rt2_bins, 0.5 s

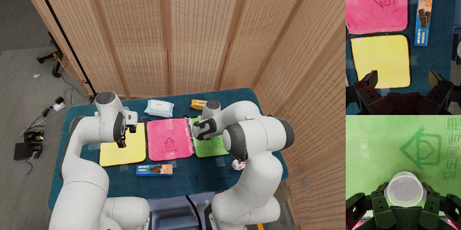R 473 -189 38, 0 0 -100, -100 -7 0, 54. L 337 255 310, 1 1 -100, -100 -2 -1, 85. Camera -100 25 1194, 53 -1 -85, -4 -100 -1

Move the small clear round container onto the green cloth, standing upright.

0 128 128 123 128 128 128 212 128 128 128 128 128 128 0
